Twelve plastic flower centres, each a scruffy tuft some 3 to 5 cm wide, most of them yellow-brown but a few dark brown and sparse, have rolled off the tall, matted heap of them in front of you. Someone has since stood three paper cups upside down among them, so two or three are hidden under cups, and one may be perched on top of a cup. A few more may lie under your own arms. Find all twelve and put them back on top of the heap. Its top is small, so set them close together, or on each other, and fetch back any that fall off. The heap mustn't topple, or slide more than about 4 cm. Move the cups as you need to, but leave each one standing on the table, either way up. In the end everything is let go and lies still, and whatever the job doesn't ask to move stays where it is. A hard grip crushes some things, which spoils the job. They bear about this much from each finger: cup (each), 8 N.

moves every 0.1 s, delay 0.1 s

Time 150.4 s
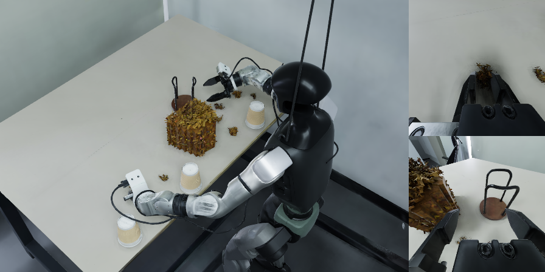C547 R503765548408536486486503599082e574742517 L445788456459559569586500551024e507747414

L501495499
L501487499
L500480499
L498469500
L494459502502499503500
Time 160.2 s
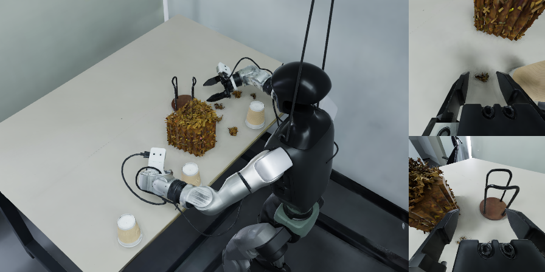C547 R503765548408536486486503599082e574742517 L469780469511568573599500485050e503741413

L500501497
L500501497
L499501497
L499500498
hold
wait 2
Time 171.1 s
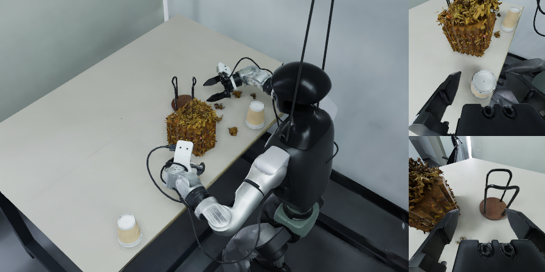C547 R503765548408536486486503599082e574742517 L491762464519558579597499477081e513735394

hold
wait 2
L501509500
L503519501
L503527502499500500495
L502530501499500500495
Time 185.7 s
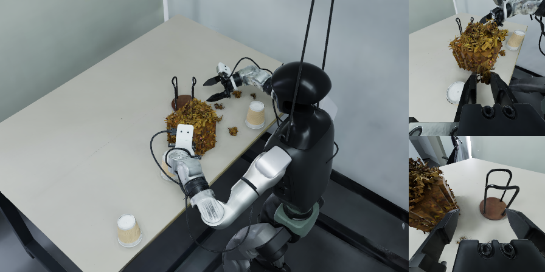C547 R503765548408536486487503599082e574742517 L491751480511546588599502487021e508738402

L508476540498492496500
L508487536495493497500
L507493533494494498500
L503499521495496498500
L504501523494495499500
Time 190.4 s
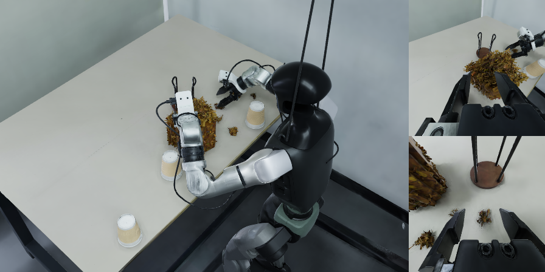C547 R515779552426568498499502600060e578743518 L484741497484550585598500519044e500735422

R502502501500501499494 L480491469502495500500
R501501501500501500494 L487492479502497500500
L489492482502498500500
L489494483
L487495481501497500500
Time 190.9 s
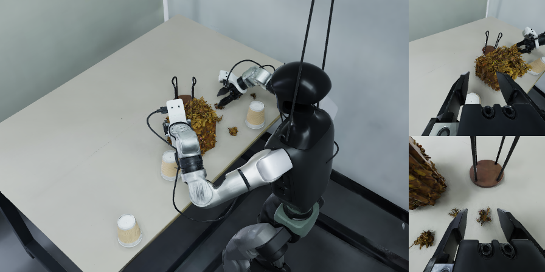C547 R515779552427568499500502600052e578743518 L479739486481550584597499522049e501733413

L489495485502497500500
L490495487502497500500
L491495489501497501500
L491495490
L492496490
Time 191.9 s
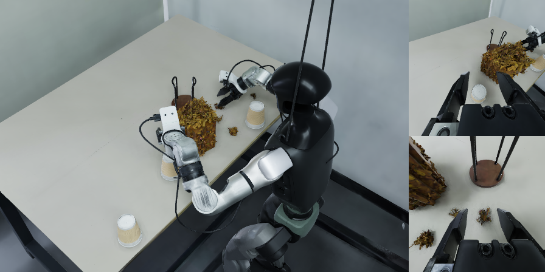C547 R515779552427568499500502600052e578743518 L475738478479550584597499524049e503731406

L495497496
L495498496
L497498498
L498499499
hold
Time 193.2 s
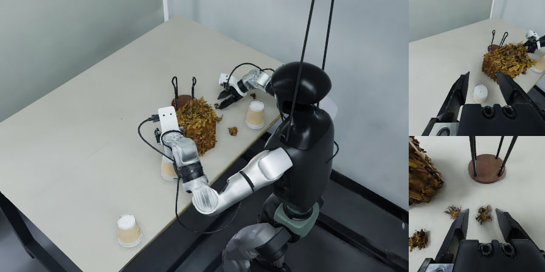C547 R516784553427568499500502600046e577743518 L473737477478549584597499526049e503730406

R501507502
R501507502
R500507501
R500509501
R500508501
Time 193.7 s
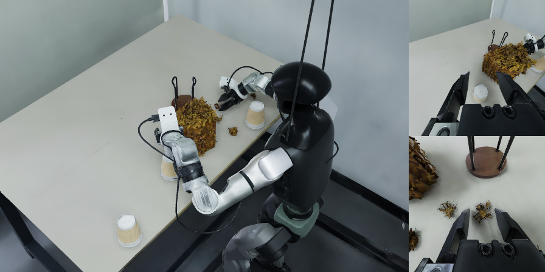C547 R517787553427569499500501600044e576743517 L473737477478549584597499526049e503730406

R501506501
R502505500499500499495
R502505500499500499495
R502505499499500498494
R502505498499500498494
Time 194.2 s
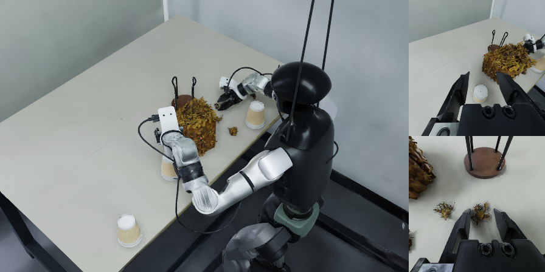C547 R516788555426567500500500600039e574742518 L473737477478549584597499526049e503730406

R503505498499500498494
R502505497498500499494
R502504497499500499494
R502504498499500499494
R502504498499500499494
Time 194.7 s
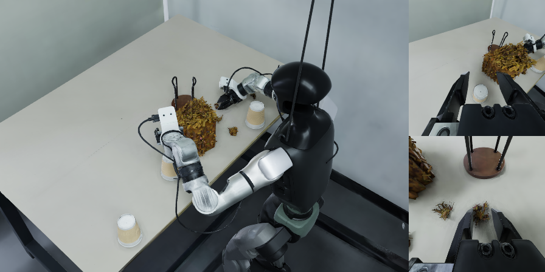C547 R516788555426567500500499600030e574742518 L473737477478549584597499526049e503730406

R502504499499500499494
R502503498499500499494
R502503498498500499494
R501503498498500499494
R502503499499500499494
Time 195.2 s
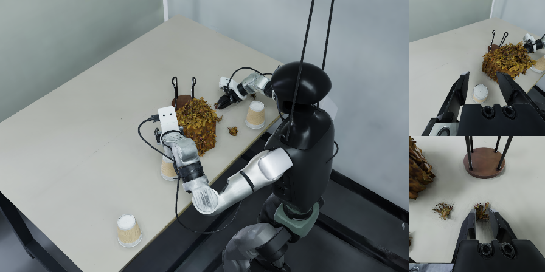C547 R516788555426567500500499600021e574742518 L473737477478549584597499526049e503730406

R502503498499500499494
R501503498499500499494
R501503499499501499494
R501503499499501499495
R501502499500500500495
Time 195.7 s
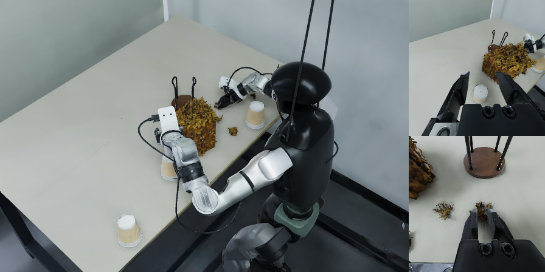C547 R516788555426567500500500600016e574742518 L473737477478549584597499526049e503730406

R501503499500500500507
R501503499
R501503499
R501503499
R501503499
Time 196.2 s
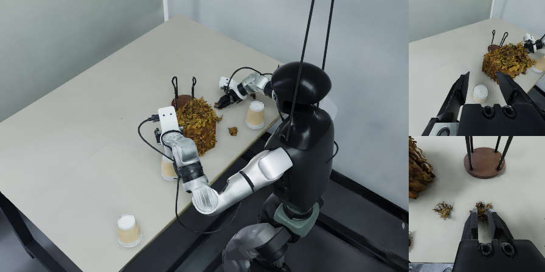C547 R516788555426567500499499600016e574742518 L473737477478549584597499526049e503730406

R501503499
R501502499
R501502499
R501503499
R501503499
R502503499
R501503499
R501502499
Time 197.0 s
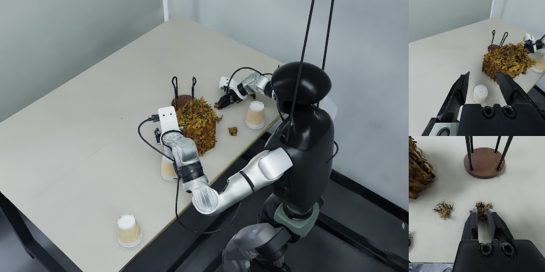C547 R516788555426567500499499600016e574742518 L473737477478549584597499526049e503730406

R501498499
R501493499
R501485499
R500478501
R498468503
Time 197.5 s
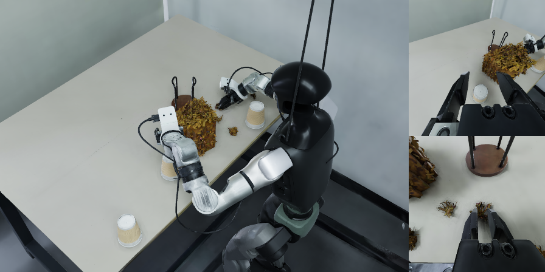C547 R517788553428570498500503600016e576743518 L473737477478549584597499526049e503730406

R495458506503500503500
R493463506504500504500
R494475506503500504500
R492482505504499505500
R494484507504500504500
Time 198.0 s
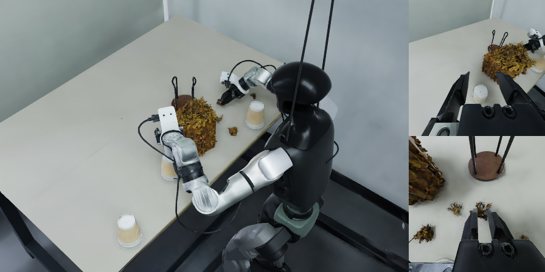C547 R518781552430571497501504600016e578743519 L473737477478549584597499526049e503730406

R494484507504500504500
R494484507504500504500
R494487506503500504500
R496491504502500503500
R498495502
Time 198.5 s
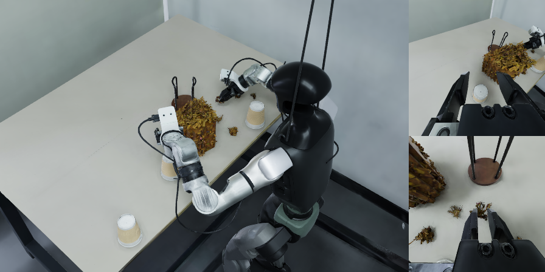C547 R517778554428569499500502600016e578742519 L473737477478549584597499526049e503730406

hold
hold
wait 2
R495488493500497501500
R489477484500493502500
R483463473500489503500
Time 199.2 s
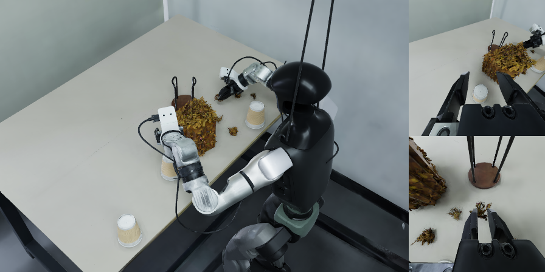C547 R516775553427568498499501600016e578741519 L473737477478549584597499526049e503730406

R480456465500486504500
R481453460499485504500
R482454458498485504500
R482457456498486503500
R483459455498487502500
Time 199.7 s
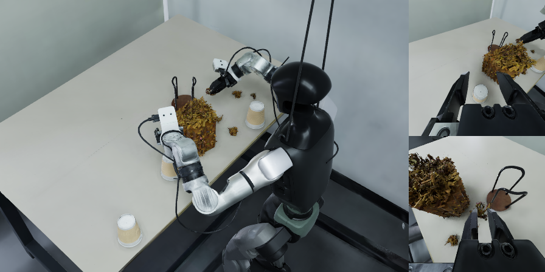C547 R507755539424562484479500598016e575736521 L473737477478549584597499526049e503730406

R483462452498487501500
R483464450498487501500
R486473453498489500500
R488481458498491499500
R489486461498492499500
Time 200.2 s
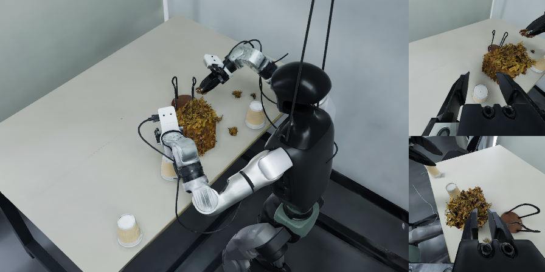C547 R499738519426559469461500592016e567730520 L473737477478549584597499526049e503730406

R490499462499492499500
R492511464499492499500
R494516468500493500500
R496511481500496500500
R498513489
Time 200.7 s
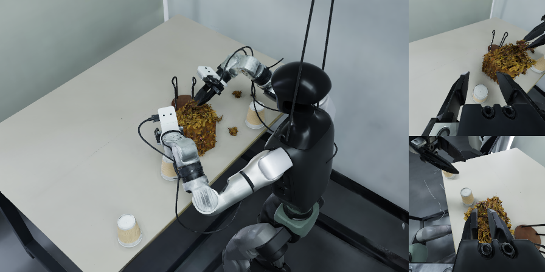C547 R495739503430559459450501587016e562731516 L473737477478549584597499526049e503730406

R499516493499498500500
R500518492499497500500
R499513493500497501500
R499511494
R499509495
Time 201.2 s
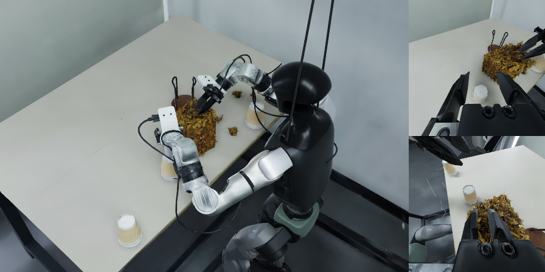C547 R496745500432559456448502585016e563736515 L473737477478549584597499526049e503730406

R499509496
R499509497
R499509498
R499507498
R499504498500500500514
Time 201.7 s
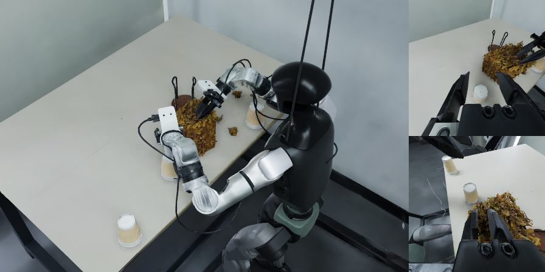C547 R496748499432558456447502585015e563738514 L473737477478549584597499526049e503730406

R499504498500500500511
R499503499500500500507
R499502499
hold
hold
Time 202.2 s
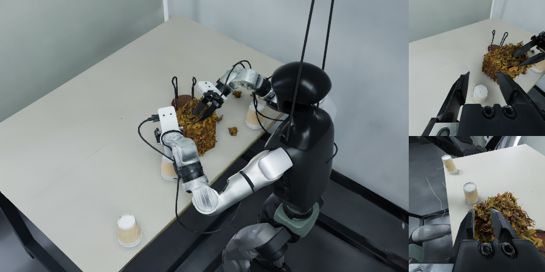C547 R496749499432558456447501585026e564739514 L473737477478549584597499526049e503730406

hold
hold
hold
R500493500
R500485500
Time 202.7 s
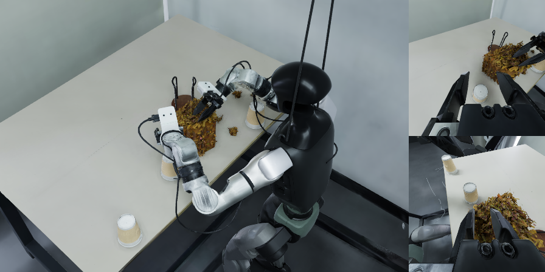C547 R495749499432558456447501585026e564739514 L473737477478549584597499526049e503730406

R505476514497502503500
R509472529495504506500
R515482537493503509509
R518494535493500511509
R521501534493498511505
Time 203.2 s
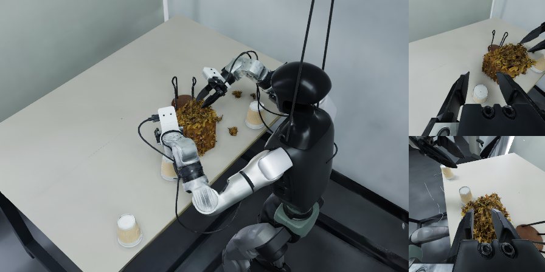C547 R499742509426552457451501587031e568737517 L473737477478549584597499526049e503730406

R514497524496498509500
R516501520497501508509
R521509520497505507509
R528513524497508507506
R518503515499505507500
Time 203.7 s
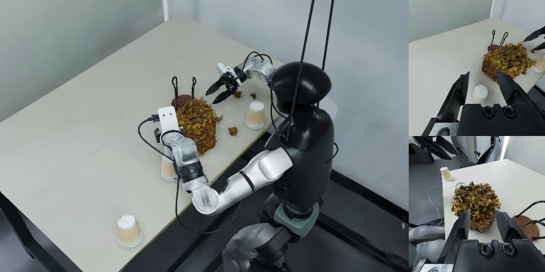C547 R508748520420542457454503589042e579744518 L473737477478549584597499526049e503730406

R517506505500510505509
R521514496501516502509
R523519490501521499506
R518515487502522499500
R513514488502522497500
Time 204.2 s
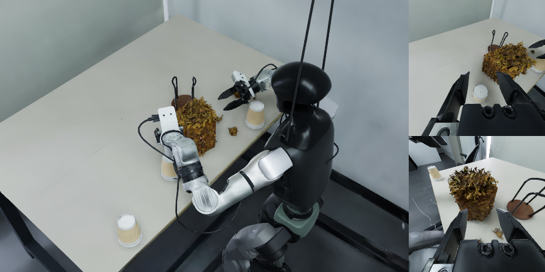C547 R517755520412539475474503596051e590754511 L473737477478549584597499526049e503730406

R513517490502523496500
R512519492502523494500
R512521492501523494500
R511523494500522493500
R511525495500522493500
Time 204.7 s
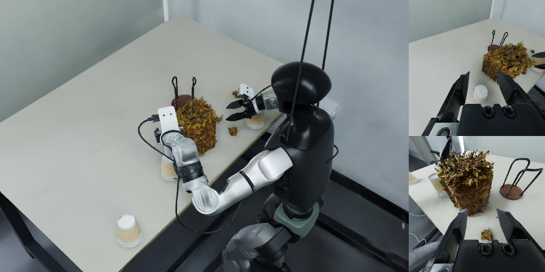C547 R522763517411544507509502600051e593762497 L473737477478549584597499526049e503730406

R510526498499522493500
R509526500499521494500
R506518500500513495500
R503515501501507497500
R502514502500504498500
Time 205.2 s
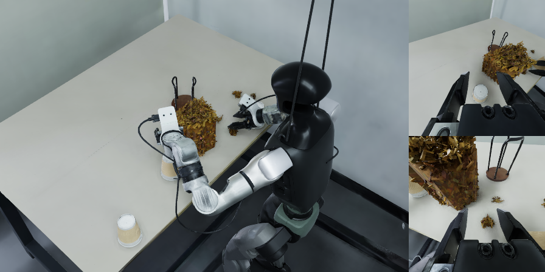C547 R526772518421551533538501592051e592766485 L473737477478549584597499526049e503730406

R502515501499503499500
R501512500499502499500
R501511499499502499500
R500510499
R500510498499501500500e507500498
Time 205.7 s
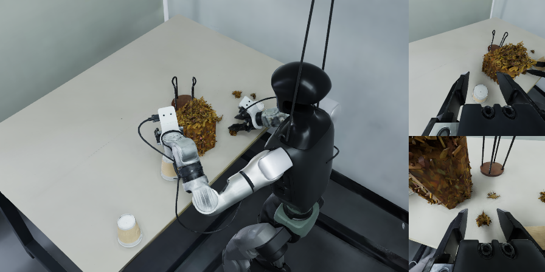C547 R527776520424553538544500590051e594766482 L473737477478549584597499526049e503730406

R500510498499501500500
R500509496
R499506495
R499503494
R499502494
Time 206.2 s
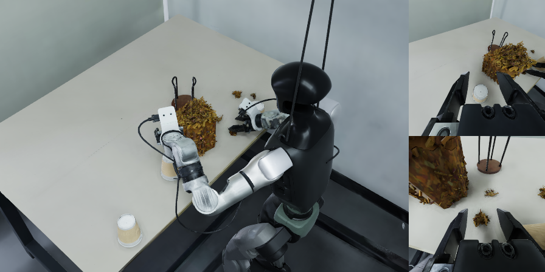C547 R528779522425552540547500588051e595766482 L473737477478549584597499526049e503730406

R499502494
R499503494
R499503494
R499502494
R499501496
R500500498
hold
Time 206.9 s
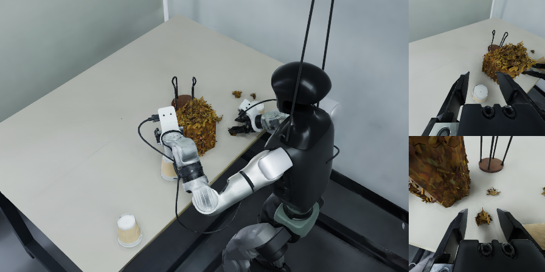C547 R528780520425553539546500589051e596766481 L473737477478549584597499526049e503730406

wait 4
R502511501501504500495
R504522503501508501495
R503524503501506501494
R500519503502503501495
R498509502502500501494
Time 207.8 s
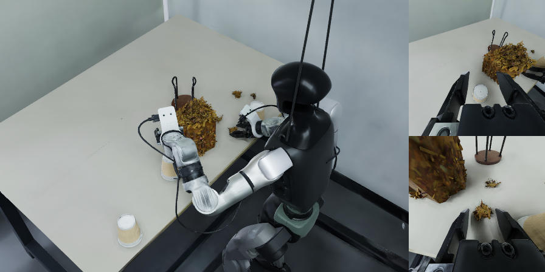C547 R529786520427553543551501586045e598766477 L473737477478549584597499526049e503730406

R499505501501500500494
R499502500500500500494
R500502500500500500494
R500501500500500500494
R500501500500500500494
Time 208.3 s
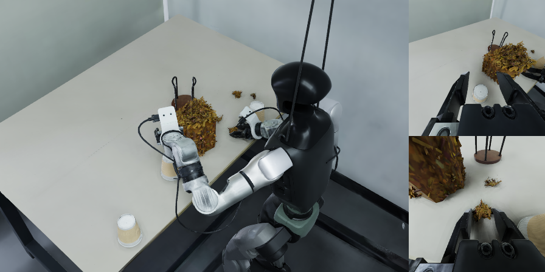C547 R529788521426552544551500586035e598766477 L473737477478549584597499526049e503730406

R501502500500500499494
R501501500500500499494
R500501500500500499494
R500501499499500500494
R500501499499500500494
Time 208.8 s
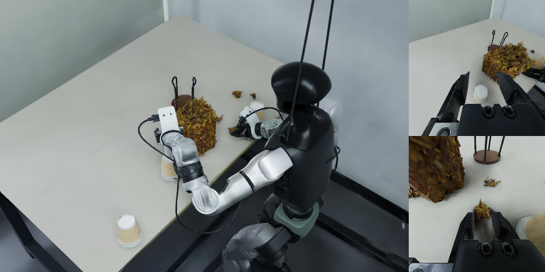C547 R529788521427552545552499586026e598766477 L473737477478549584597499526049e503730406

R500501499500500500494
R500501499500500500494
R500501499500500500494
R500501499500500500495
R500501500500500500507
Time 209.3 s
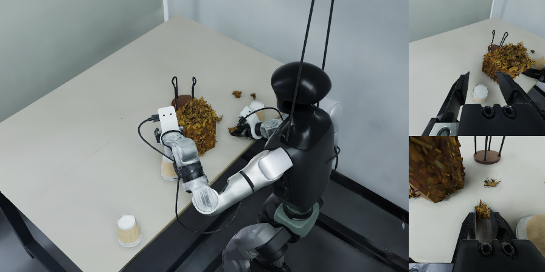C547 R529788521427551544552499586022e598766477 L473737477478549584597499526049e503730406

R500497500
R500494500
R501486500
R500478501
R499468502
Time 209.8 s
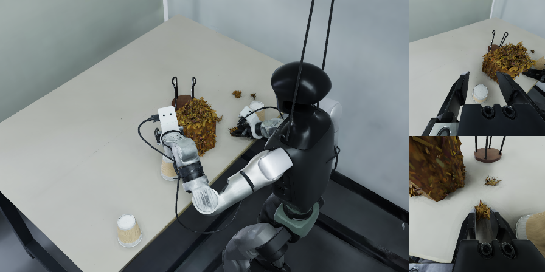C547 R529787520428553543551499586022e598766477 L473737477478549584597499526049e503730406

R499464502
R499475502
R500487502
R500495502
R499494502
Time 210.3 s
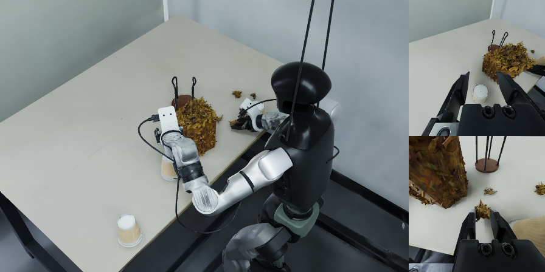C547 R529778520427553543551500586022e595766480 L473737477478549584597499526049e503730406

R499494502
R498493502
R499495502
R499497501
hold
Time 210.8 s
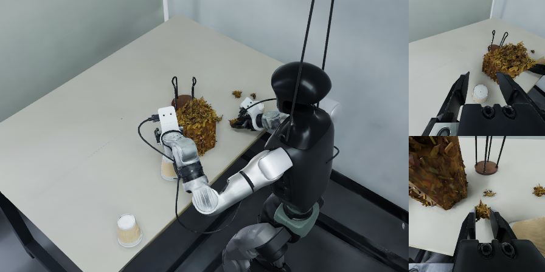C547 R529777521427552544551500586022e594766480 L473737477478549584597499526049e503730406

hold
hold
hold
R492489494501494502500
R485478488502488503500
R480469490502483505500
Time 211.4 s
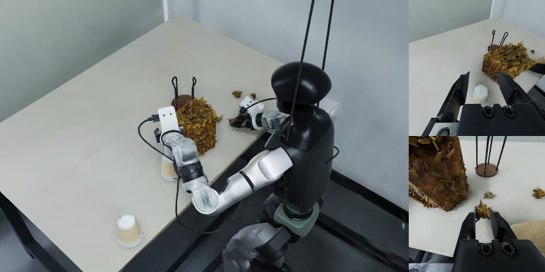C547 R527774521425550543549499587022e593766482 L473737477478549584597499526049e503730406

R480468494502482507500
R482469507502482507500
R484469516501481507500
R482469527500481505500
R479467533498481503500
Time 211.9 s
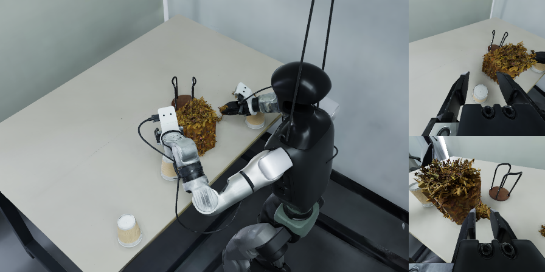C547 R518759522410539521522498598022e587762497 L473737477478549584597499526049e503730406

R471464525497482498500
R465464514496484492500
R464474497496487489500
R470488490496491487500
R477495489497494488500
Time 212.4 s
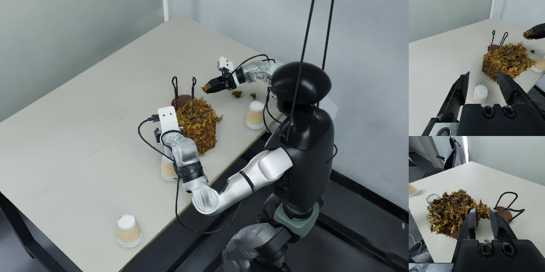C547 R503742527410543496495498600022e574745515 L473737477478549584597499526049e503730406

R485497494498497492500
R489503495499497495500
R490505494499497497500
R489503494500497498500
R491500496500498499500
